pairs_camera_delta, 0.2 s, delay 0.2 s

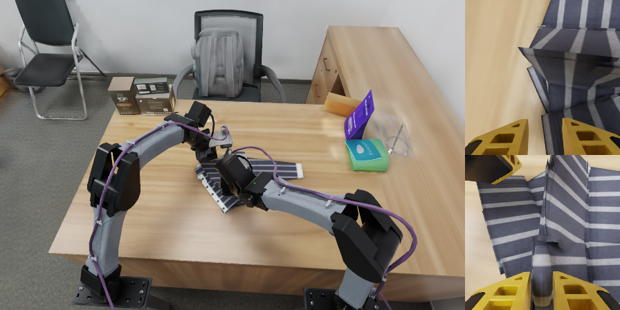R -7 84 813, -24 -5 97, 97 1 24, 11. L -69 -11 915, 39 32 86, 18 89 -42, 21. Camera 818, 0 -58 -81

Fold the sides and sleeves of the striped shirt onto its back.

R: rotation rx=+0.0 ry=-0.1 rz=+0.0 grip=-11 | L: position x=+9 y=+14 z=+27 rotation rx=-0.2 ry=-2.6 rz=-3.0 grip=-1
